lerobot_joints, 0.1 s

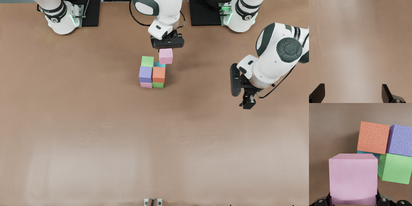R joints 55 25 10 -97 -7 123 64, 288 72 183, 2 -2 -100, 8 -100 2, 59. L joints 6 7 -21 -124 4 130 77, 537 394 196, -1 0 -100, -100 8 1, 88. Camera 860 28 1034, -33 -1 -94, 0 100 -1
{"right_j1.pos": 54.8, "right_j2.pos": 25.4, "right_j3.pos": 10.5, "right_j4.pos": -97.4, "right_j5.pos": -7.0, "right_j6.pos": 122.7, "right_j7.pos": 64.3, "right_grip.pos": 66, "left_j1.pos": 5.9, "left_j2.pos": 6.8, "left_j3.pos": -20.7, "left_j4.pos": -123.6, "left_j5.pos": 4.0, "left_j6.pos": 130.5, "left_j7.pos": 76.7, "left_grip.pos": 99}

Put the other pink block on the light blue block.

{"right_j1.pos": 55.8, "right_j2.pos": 24.6, "right_j3.pos": 10.4, "right_j4.pos": -98.2, "right_j5.pos": -5.0, "right_j6.pos": 123.1, "right_j7.pos": 70.5, "right_grip.pos": 21, "left_j1.pos": 5.9, "left_j2.pos": 6.8, "left_j3.pos": -20.7, "left_j4.pos": -123.6, "left_j5.pos": 4.0, "left_j6.pos": 130.5, "left_j7.pos": 76.7, "left_grip.pos": 100}
